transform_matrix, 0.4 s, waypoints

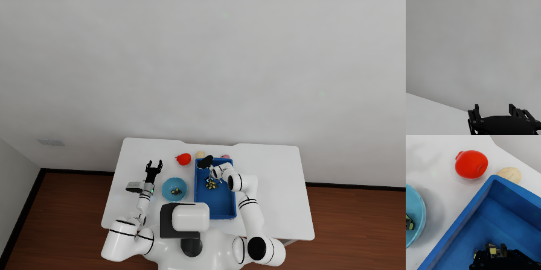R 441 -43 64, 26 16 -95, 67 -74 5, 26. L 473 277 153, 100 -7 -6, -4 -93 36, 62. Camera -112 -36 1417, 53 4 -84, 8 -100 1
right matrix: 0.700 0.667 0.256 0.441 0.649 -0.743 0.162 -0.043 0.298 0.053 -0.953 0.064; gripper: 0.026
left matrix: 0.081 -0.039 0.996 0.473 0.360 -0.931 -0.066 0.277 0.929 0.364 -0.061 0.153; gripper: 0.062

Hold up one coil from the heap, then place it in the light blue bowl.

right matrix: 0.700 0.669 0.251 0.444 0.650 -0.742 0.164 -0.038 0.296 0.049 -0.954 0.043
